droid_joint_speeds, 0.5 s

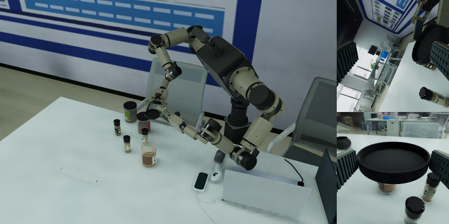R joints 26 95 138 89 145 51 135, 472 59 227, 56 81 -16, 82 -57 0, 74. L joints 14 77 88 94 92 76 106, 466 158 288, 36 -93 1, -41 -17 -90, 76. Camera 927 1531 1276, -29 -77 -56, -94 35 0

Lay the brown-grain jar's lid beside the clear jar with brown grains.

[-0.15, 0.13, -0.03, -0.12, 0.07, 0.12, -0.06, 0.56, 0.03, 0.00, -0.05, 0.03, 0.00, 0.03, -0.29, 0.00]
